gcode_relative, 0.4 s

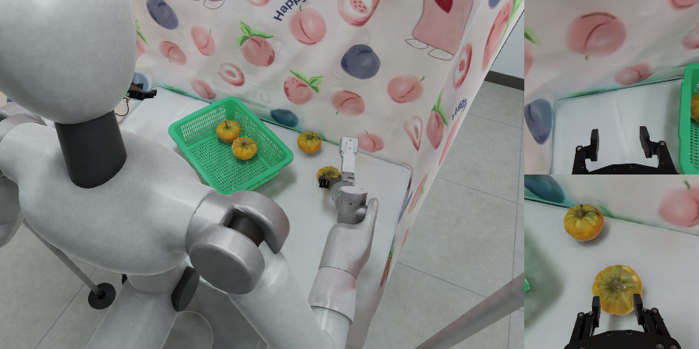R 465 -269 78, 72 31 -62, 37 -93 -4, 41. L 469 353 186, 84 -12 -52, -14 -99 0, 51. Camera -207 -351 960, 54 25 -80, 41 -91 0

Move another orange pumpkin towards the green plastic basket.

T1 G91 G1 X23.1 Y1.1 Z-7.0 A-3.4 B4.0 C5.4 S41.6
